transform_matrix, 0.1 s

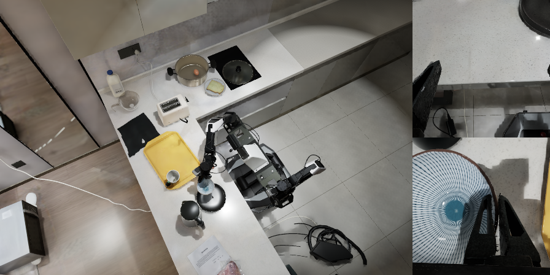R 431 28 109, 61 28 -75, 21 -96 -19, 6. L 159 332 139, 91 0 -41, -1 -100 -2, 100. Camera 670 590 1865, -21 -42 -88, -89 45 0
right matrix: 0.769 0.207 0.605 0.431 0.042 -0.960 0.275 0.028 0.638 -0.186 -0.747 0.109; gripper: 0.006
left matrix: 0.408 -0.009 0.913 0.159 -0.019 -1.000 -0.001 0.332 0.913 -0.017 -0.408 0.139; gripper: 0.100

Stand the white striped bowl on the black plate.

right matrix: 0.767 0.295 0.570 0.426 0.116 -0.937 0.329 0.069 0.631 -0.187 -0.753 0.093; gripper: 0.000
left matrix: 0.407 -0.008 0.913 0.159 -0.019 -1.000 -0.001 0.332 0.913 -0.017 -0.407 0.139; gripper: 0.101
